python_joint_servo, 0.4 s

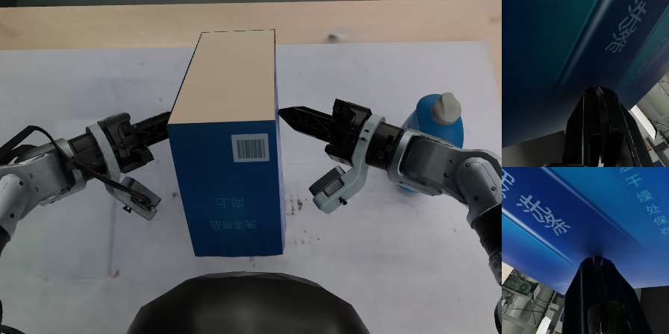R joints -57 -43 40 30 -62 -40 -15, 364 -27 187, 43 87 -25, -11 32 94, 0. L joints -55 62 -52 23 69 -31 32, 359 96 179, 52 -82 -24, 35 46 -82, 0. Camera 80 10 784, 34 1 -94, 2 -100 0
right.servo_j([-1.002, -0.749, 0.706, 0.525, -1.086, -0.704, -0.270])
right.gripper.move(0.000)
left.servo_j([-0.967, 1.074, -0.903, 0.398, 1.211, -0.539, 0.550])
left.gripper.move(0.000)

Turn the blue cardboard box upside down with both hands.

right.servo_j([-0.983, -0.668, 0.761, 0.523, -1.373, -0.458, -0.487])
left.servo_j([-0.916, 0.964, -0.917, 0.415, 1.456, -0.239, 0.689])
